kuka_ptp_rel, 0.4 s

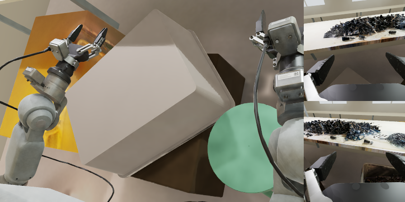R joints -76 50 54 120 42 -34 -14, 544 -335 123, 94 24 -24, 26 -97 3, 100. L joints 64 -47 -20 -131 -50 34 -29, 540 215 102, 95 -13 -28, -14 -99 -3, 100. Camera 198 -528 710, 17 61 -78, 23 -79 -57

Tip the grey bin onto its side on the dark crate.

R: PTP_REL {A1 0.48, A2 -4.60, A3 -2.83, A4 0.05, A5 5.14, A6 -3.53, A7 0.29}
L: PTP_REL {A1 10.27, A2 4.42, A3 -8.19, A4 -3.07, A5 -8.10, A6 -3.61, A7 -0.28}
